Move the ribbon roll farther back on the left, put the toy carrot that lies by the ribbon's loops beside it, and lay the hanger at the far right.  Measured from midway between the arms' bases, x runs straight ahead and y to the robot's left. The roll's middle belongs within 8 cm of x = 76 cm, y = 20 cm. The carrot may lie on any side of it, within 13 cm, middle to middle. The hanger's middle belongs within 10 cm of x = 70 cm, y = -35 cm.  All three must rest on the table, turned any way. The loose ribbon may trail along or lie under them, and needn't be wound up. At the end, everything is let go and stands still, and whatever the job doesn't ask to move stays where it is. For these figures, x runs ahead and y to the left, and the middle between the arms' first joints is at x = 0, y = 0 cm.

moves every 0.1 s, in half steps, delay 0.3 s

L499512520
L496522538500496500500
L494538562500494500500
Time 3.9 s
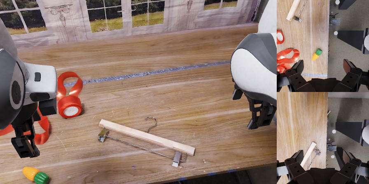C551 R565641347500600497517497402085e583555232 L440637328500600501519501402085e461554211

L493550580496492499500
L494556590494490499500
L495560596494490499500
L496560599494490499500
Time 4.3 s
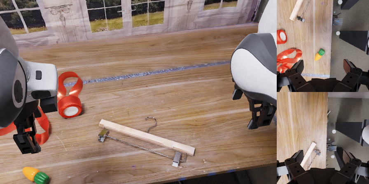C551 R565641347500600497517497402085e583555232 L440639333500600503520503402085e461553215

L496560599494490499500
L494560598496488499500
L494558600496488499500
L492558600496488497500
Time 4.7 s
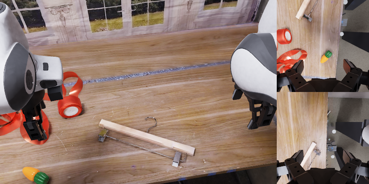C551 R565641347500600497517497402085e583555232 L438646345499600503523503403085e458548230

L492560600496490497500
L492560600496490499500
L494562600496490499500
L494562600496490499500
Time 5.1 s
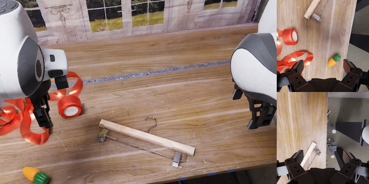C551 R565641347500600497517497402085e583555232 L437653358500600502528502404085e455546247

L494562602496490499500
L492562602496490499500
L490562600498490500500
L491558592498490502500
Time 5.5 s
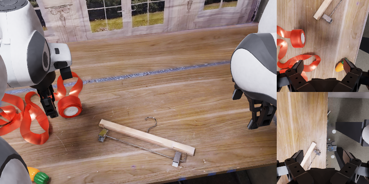C551 R565641347500600497517497402085e583555232 L436662372500600501532501405085e452548264

L493552580498492502500
L493544568498492502500
L495536556498494502500
L496530548
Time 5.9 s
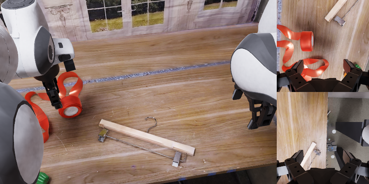C551 R565641347500600497517497402085e583555232 L435668383501600501536500407085e450552276

L498526540
L499522534
L499522530498496502500
L499520528
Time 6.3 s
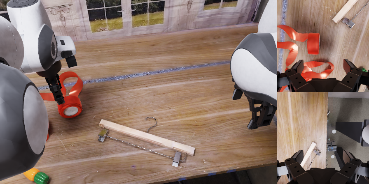C551 R565641347500600497517497402085e583555232 L434672390501600500538500407085e448555284

L500520526
L500520524
L501518518
L502516512
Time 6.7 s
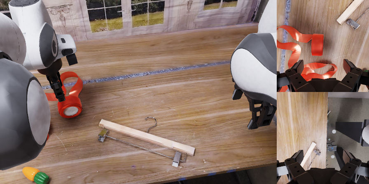C551 R565641347500600497517497402085e583555232 L434674393501600501539500408085e448557287

L503514509
L503510507
L503510505
L503510505
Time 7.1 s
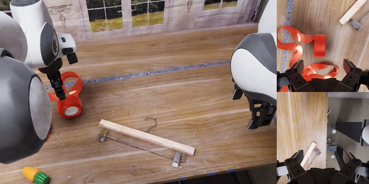C551 R565641347500600497517497402085e583555232 L434675395501600501539500408085e447558289

L501510504
L502508502
hold
hold
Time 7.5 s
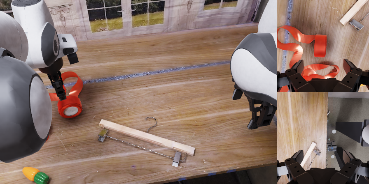C551 R565641347500600497517497402085e583555232 L434676396501600500539500408085e447559290

hold
L500496498
L500496498
hold
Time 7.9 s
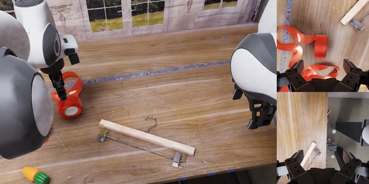C551 R565641347500600497517497402085e583555232 L434677396501600500539499408085e447559291

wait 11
L500514500502502500500
L501530504502506500500
L502560511502514500500
L503586519502520500500
L502588523502520500500
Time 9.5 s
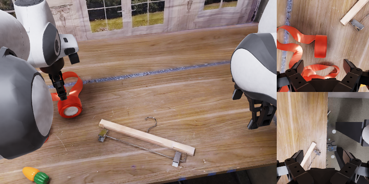C551 R565641347500600497517497402085e583555232 L434676396500600499539499408085e447560291

L502590523502516498500
L502580523504512499500
L500568522504508499500
L498558522504506499500
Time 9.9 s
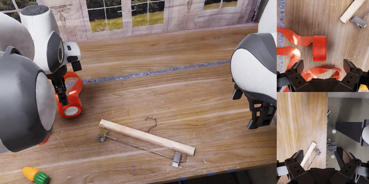C551 R565641347500600497517497402085e583555232 L435685396500600498533498406085e447562295

L498548522504506499500
L498534524506506499500
L498530524506504499500
L498530522506504499500
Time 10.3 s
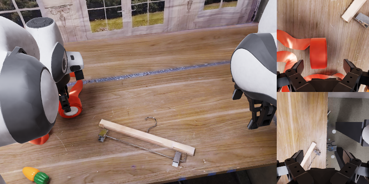C551 R565641347500600497517497402085e583555232 L435694396500600497531498405085e446566299

L497532520504504499500
L497534520
L497536520
L497532520504504501500
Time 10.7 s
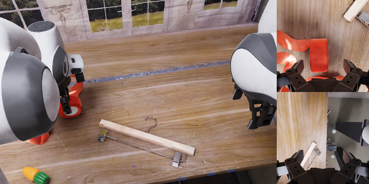C551 R565641347500600497517497402085e583555232 L435697396500600498531498405085e446567301

L497526520504504501500
L497522520506504499500
L496518522506504499500
L497516520506504499500
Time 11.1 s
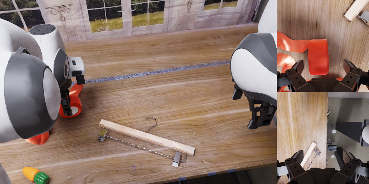C551 R565641347500600497517497402085e583555232 L435699396500600497531497405085e446568302

L497516518
L497516518
L498514514
L496510512
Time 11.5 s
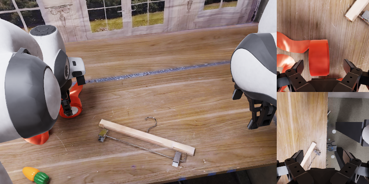C551 R565641347500600497517497402085e583555232 L435700397500600498530499405085e446569302

L497506508
L497500504
hold
L500496498
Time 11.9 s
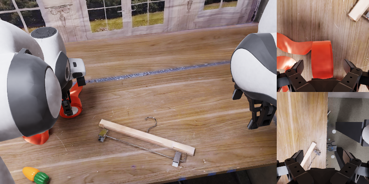C551 R565641347500600497517497402085e583555232 L435702398500600500529500404085e445570303

L502496498
L503498496
L503498496
L503498496
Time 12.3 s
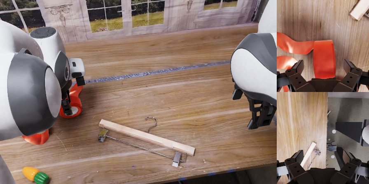C551 R565641347500600497517497402085e583555232 L435702399500600500529500404085e445570304

L503498496
L503498496
L503498496
L503498496
L503498496
L501498496
L501498496
L501498496
L501498496
L501498496498500500460
L501498496498500500460
L501498496498500500460
L501498496498500500460
L501498496498500500460
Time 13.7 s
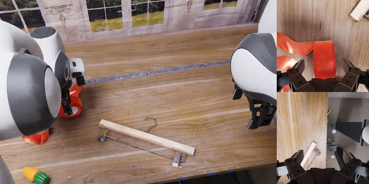C551 R565641347500600497517497402085e583555232 L435702399500600500529500404077e445570304

L501498496498500500460
L500498498500500500460
L500498500500500500463
L500498500500500500464
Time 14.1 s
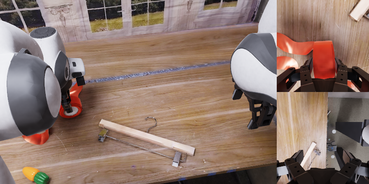C551 R565641347500600497517497402085e583555232 L435702399501600500529500404041e445570304

L500498500500500500464
L500498500500500500464
hold
hold
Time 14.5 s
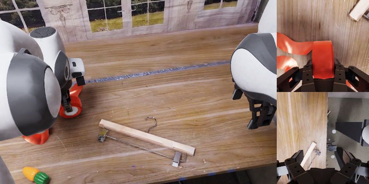C551 R565641347500600497517497402085e583555232 L435701399501600500529500404036e445570304

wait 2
L500480502
L500458502
L499434530
L497416558
L496434586
L497462605
L497492609
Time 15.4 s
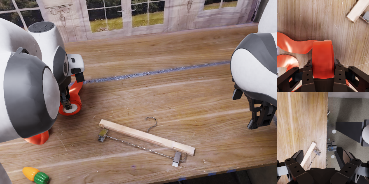C551 R565641347500600497517497402085e583555232 L435696399501600499529499404036e445568302

L498518615
L497532621
L498536623
L498548615
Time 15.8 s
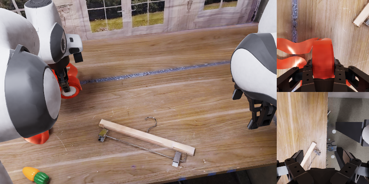C551 R565641347500600497517497402085e583555232 L434685412501600500529500404036e445571305

L498558601
L498564585
L496562572
L497552558
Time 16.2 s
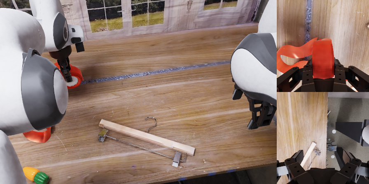C551 R565641347500600497517497402085e583555232 L434687423502600500528499404036e444580312

L497546546
L498540536
L498538528
L498536524
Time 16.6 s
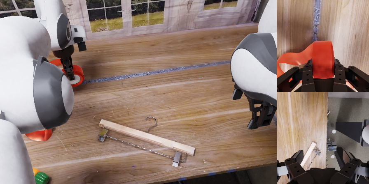C551 R565641347500600497517497402085e583555232 L434693430502600499528499404036e444589318

L499538520
L499538520501498506490
L499536520501498506490
L496530522503498507490
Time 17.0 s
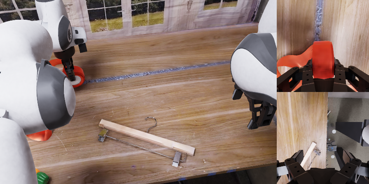C551 R565641347500600497517497402085e583555232 L434697432503600499528498404036e444593320

L496524524503498507490
L494520523503498507490
L494520523503498507490
L495520521503498507490
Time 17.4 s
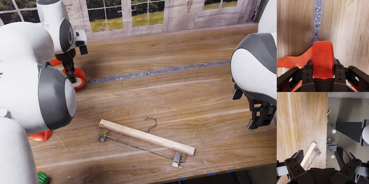C551 R565641347500600497517497402085e583555232 L435699431503600498528497404036e444594320

L495520519503498507490
L495514515503498505490
L496508512
L495500507
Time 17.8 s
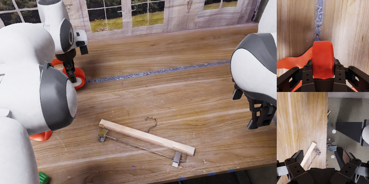C551 R565641347500600497517497402085e583555232 L435700432502600499528498404036e444596321

L494496501
L494498499
L498498498
L501498496
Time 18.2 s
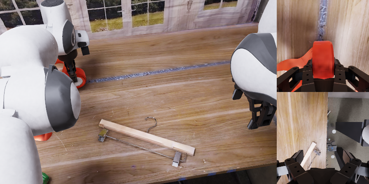C551 R565641347500600497517497402085e583555232 L435702434501600500529500404036e445598322

L501498496
L501498496
L501498496
L501498496
L501498496
L501498496
L501498496
L501498496
L501498496
L501498496
L501498496
L501498496
L503498496
L503498496
L502498498
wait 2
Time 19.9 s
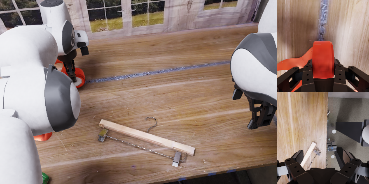C551 R565641347500600497517497402085e583555232 L434702434500600500529500404035e445598322

hold
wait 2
L500500500500500500533
L500500500500500500533
L500500500500500500533
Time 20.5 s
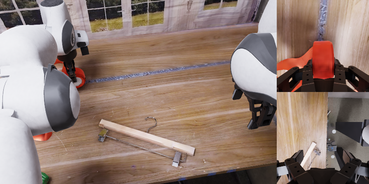C551 R565641347500600497517497402085e583555232 L434701434500600500529500404035e445597322

L500500500500500500525
L500502500498500500516
L500502498498500500508
hold
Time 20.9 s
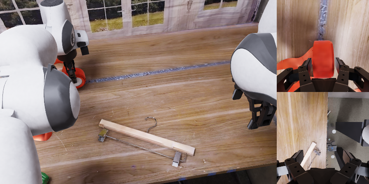C551 R565641347500600497517497402085e583555232 L434701434500600500529500404056e445597322

hold
hold
hold
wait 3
L500476502
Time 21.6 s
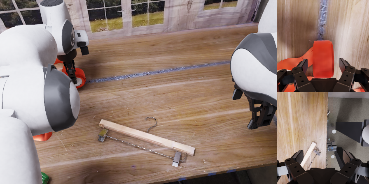C551 R565641347500600497517497402085e583555232 L434701434500600500529500404068e445597322

L499450504
L498406498
L497368493
L494380463502508500500
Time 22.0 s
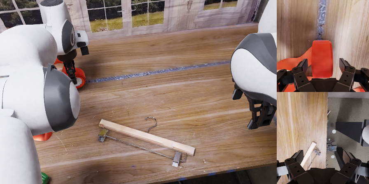C551 R565641347500600497517497402085e583555232 L434700434501600499529499404068e445596321

L490408436502514500500
L488448413500520500500
L487480393498524500500
L486498388500526500500
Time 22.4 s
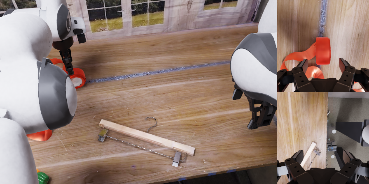C551 R565641347500600497517497402085e583555232 L433685433500600500528500404068e445590318

L486504384502526500500
L491500407504520501500
L489496407504520501500
L489494405506522501500
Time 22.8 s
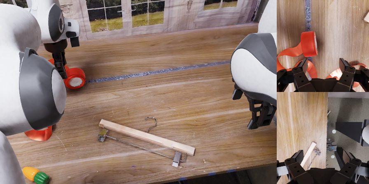C551 R565641347500600497517497402085e583555232 L431682419500600498517498401068e444577309

L486494396506524501500
L487494415506520501500
L486492411504520501500
L484492408506522501500
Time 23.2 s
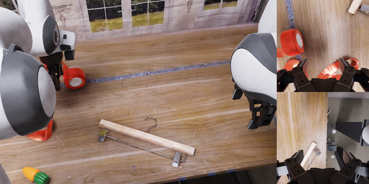C551 R565641347500600497517497402085e583555232 L429682409500600497508497400068e443569303

L483494402506524499500
L487494419506518499500
L487492415506520499500
L488492413506522499500
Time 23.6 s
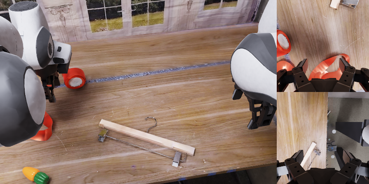C551 R565641347500600497517497402085e583555232 L427682396500600497498497400068e443563295

L487494405506524499500
L490494421506518499500
L489496419508518499500
L489498415508520499500
